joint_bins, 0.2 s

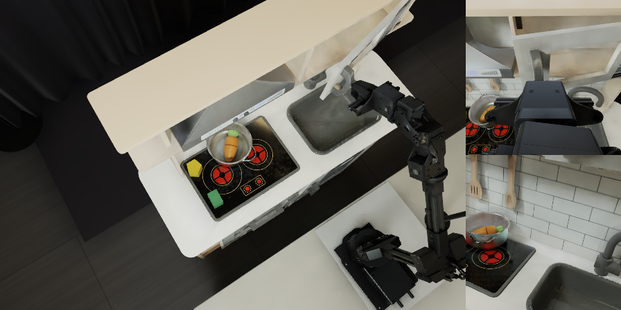R joints -11 -17 -23 8 67 -8, 301 -45 336, 89 -4 -45, -5 -100 -1, 0. Camera 169 348 953, 25 -18 -95, -58 -82 1

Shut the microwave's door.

138 148 107 116 128 140 0
